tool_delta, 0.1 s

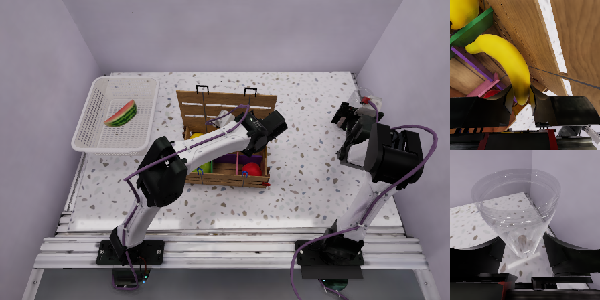R 479 774 600, 33 12 94, 94 2 -33, 86. L 80 753 461, -16 79 60, 55 -43 71, 34. Camera 850, 0 87 50, 100 0 0

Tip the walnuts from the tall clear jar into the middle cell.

R496497504500498500468 L499497512499500499484
